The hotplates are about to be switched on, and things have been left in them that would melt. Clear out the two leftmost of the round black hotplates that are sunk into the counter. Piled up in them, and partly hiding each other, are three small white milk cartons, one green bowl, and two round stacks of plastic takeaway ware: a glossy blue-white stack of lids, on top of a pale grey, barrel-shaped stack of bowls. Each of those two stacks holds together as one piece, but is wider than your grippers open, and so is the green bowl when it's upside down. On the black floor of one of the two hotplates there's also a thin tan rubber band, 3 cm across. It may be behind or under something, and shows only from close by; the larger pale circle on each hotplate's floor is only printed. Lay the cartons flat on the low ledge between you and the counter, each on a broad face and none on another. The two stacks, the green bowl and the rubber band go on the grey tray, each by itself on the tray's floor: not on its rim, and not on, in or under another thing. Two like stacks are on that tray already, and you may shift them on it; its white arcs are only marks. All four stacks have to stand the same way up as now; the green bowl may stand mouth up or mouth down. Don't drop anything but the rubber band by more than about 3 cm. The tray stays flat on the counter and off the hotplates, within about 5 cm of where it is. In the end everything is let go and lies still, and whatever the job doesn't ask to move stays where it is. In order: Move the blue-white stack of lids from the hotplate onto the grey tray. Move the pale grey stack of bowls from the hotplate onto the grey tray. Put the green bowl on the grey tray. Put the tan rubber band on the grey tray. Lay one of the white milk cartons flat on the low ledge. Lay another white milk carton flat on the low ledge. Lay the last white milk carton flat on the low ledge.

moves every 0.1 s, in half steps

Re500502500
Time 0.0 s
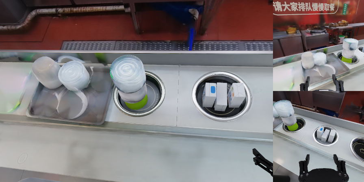C561 R562647283477558578596501528071e553657173 L349647305542528586590501456071e354667184

R501502504502500502500e501506504
R501504508505498503500e501512506
R502506512507496505500e502518510
R505508515508496509500e502522514
R506508521510494511500e503528520
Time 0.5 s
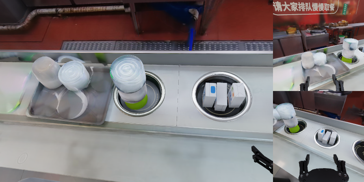C561 R562649286472554580595504531071e553661175 L349647305542528586590501456071e354667184

R505510528512494510500e504532524
R499512533512492512500e505536528
R496514537514490512500e504540534
R493514544516488512500e504542538
R488514549516488513500e505542544
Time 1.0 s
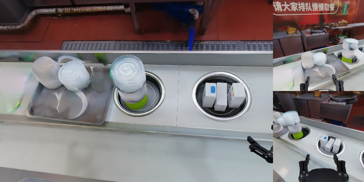C561 R561653293462542582592509538071e554669182 L349647305542528586590501456071e354667184

R483516556516486513500e506542548
R478514560518484511500e505542556
R471514568518482511500e506540562
R461510571518480511500e507536566
R452508575518480509500e508532570
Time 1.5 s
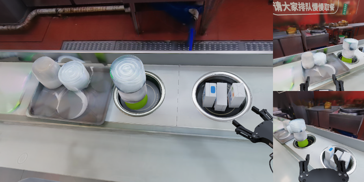C561 R553658310445524580583511554071e555680197 L349647305542528586590501456071e354667184

R444506578517480507500e506530574
R436502580517478505500e507524578
R430498579517476503500e507518580
R424496578518476501500e508512582
R417494575518476497500e506506582
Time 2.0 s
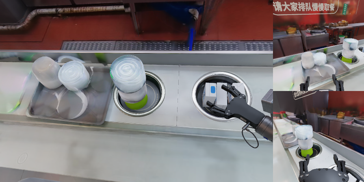C561 R536659330429512569570504571071e557684216 L349647305542528586590501456071e354667184

R412492569515474495500e506498584
R410490566517474493500e506492584
R409490560516476489500e505486580
R408490556516476487500e507480578
R411490549516478485500e507474576
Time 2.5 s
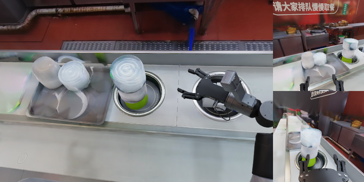C561 R513659344416510554552488584071e558682235 L349647305542528586590501456071e354667184

R416494544515478483500e506470572
R421496537515480481500e505464568
R431500534513482480500e504462562
R438502531513482480500e504458558
R446504527513484480500e505456554
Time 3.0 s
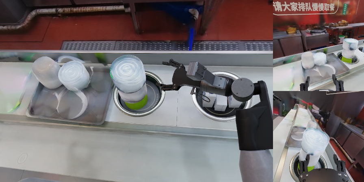C561 R494660353410518540534470589071e559674250 L349647305542528586590501456071e354667184

R453506524512486478500e504456546
R463506522512488478500e503456542
R473506521512490478500e502458536
R481508519511492480500e503460532
R487506516509492482500e502462526
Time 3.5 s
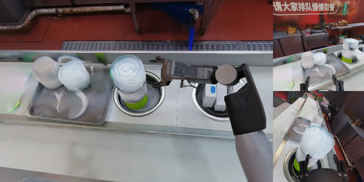C561 R486663357411531533518457589071e559664259 L349647305542528586590501456071e354667184

R492508515507494483500e502464522
R496506515508494485500e501468518
R500506512506496487500e502472514
R502504510504498489500e502478510
R503502508505498493500e501484506
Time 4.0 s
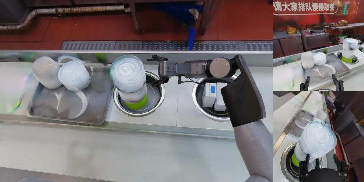C561 R484665360414540531508451587071e560657263 L349647305542528586590501456071e354667184

R503500506e501490504
R503500504e500496502
R502498502
R502498502
R502498502
R502498502
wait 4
L500500502e500502502
L503500506502502498500e499506504
L510502511503504493500e498512511
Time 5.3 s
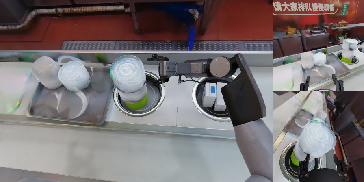C561 R485665360414540531508450586071e560656264 L350647305543528586590500455071e354668185

L513502516505504491500e498520514
L518502521506506489500e497526521
L525500526508508487500e496530527
L530500532510510484500e496534535
L536498535509512482500e495538541
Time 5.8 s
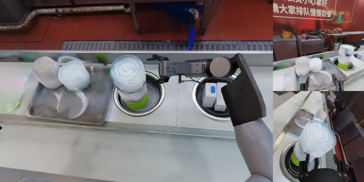C561 R485665360414540531508450586071e560656264 L356648311551517584586493450071e353675191

L543496539509514482500e492540548
L552492544511518480500e491540556
L560488547511520480500e492540562
L569484549511522480500e493538568
L577480548511524482500e494536572
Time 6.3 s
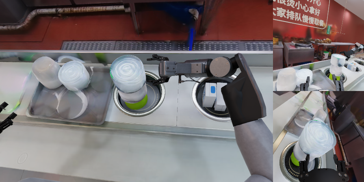C561 R485665360414540531508450586071e560656264 L370646323566501575575484435071e351684205

L585476549512526484500e495534578
L595468547512526486500e496528584
L603464544512528488500e494524588
L609460537512530490500e495516592
L615460532511532492500e496508596
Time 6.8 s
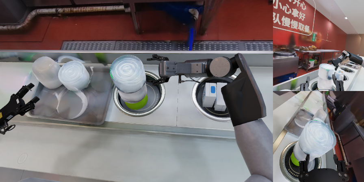C561 R485665360414540531508450586071e560656264 L395639333581486557555483418071e350690226

L620458525510532496500e494500598
L623458518508532501500e494492598
L623460510509530505500e494484598
L622466504510530509500e495476594
L621472498508528511500e495468592
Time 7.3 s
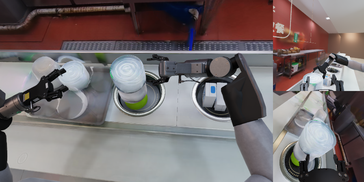C561 R485665360414540531508450586071e560656264 L426630336593486533532490406071e349687250

L617480495509526515500e494460588
L611488488509524519500e493452582
L604496489508520521500e493446578
L593504489508518523500e491440570
L582514490508516525500e492436564
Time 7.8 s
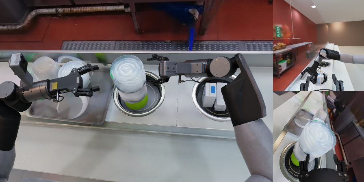C561 R485665360414540531508450586071e560656264 L452630334599501514514500401071e347674269

L568522497509512527500e491432556
L557528501509506529500e492430548
L546532507507504529500e490430540
L532536511507502529500e491430534
L518540521507498529500e490430526
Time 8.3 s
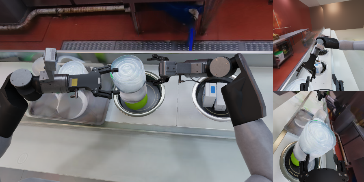C561 R485665360414540531508450586071e560656264 L464639335596525510508508401071e345658279

L506540525509494527500e489432518
L497538531509492527500e488434512
L488536535506492525500e489436508
L478532538506490523500e490440504
L470530541508488521500e489444498
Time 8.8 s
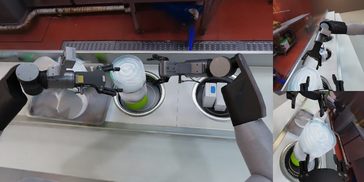C561 R485665360414540531508450586071e560656264 L462649343588544518512516402071e343643282

L466524540508488521500e489448496
L462520541505488519500e491454493
L460516539505488515500e490460491
L458514537506488513500e490464489
L461512533506488513500e492468489
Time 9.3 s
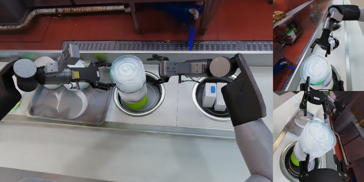C561 R485665360414540531508450586071e560656264 L453654352578555529519523404071e341632280

L464508530504490512500e494472491
L468506526503492508500e495478493
L471502521503492506500e495484493
L480502513501494504500e497488494
L489500508e500492498
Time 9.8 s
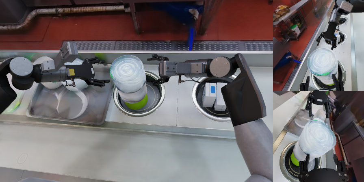C561 R485665360414540531508450586071e560656264 L447655356573559534523526406071e340628279

L493500505e500496498
L496498503
hold
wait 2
R490504500 L500512500
R479510497 L500524502
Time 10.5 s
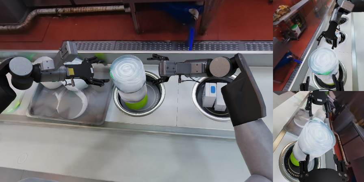C561 R484665361414540532509450586071e560656264 L446656357573559535524526406071e339628278

R471514495 L502534500
R468518491 L502536500
R468516493 L504534497
R472514492e500494502 L502530498
R483510493e504490501 L510524498
